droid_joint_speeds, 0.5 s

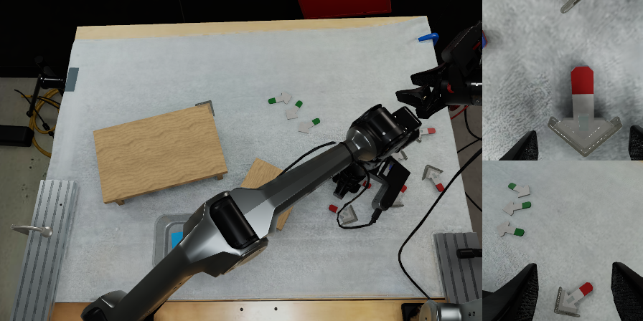R joints -13 99 -72 45 -43 -62, 428 -269 144, 43 59 -68, 72 -68 -13, 50. L joints -56 145 -135 83 -3 59, 300 -169 22, 6 -4 -100, -82 56 -8, 59. Camera 18 48 837, 36 2 -93, -1 -100 -2

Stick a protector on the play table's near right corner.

[0.00, 0.00, 0.00, 0.00, 0.00, 0.00, 0.50, 0.00, 0.01, 0.00, 0.00, 0.00, 0.00, 0.40]
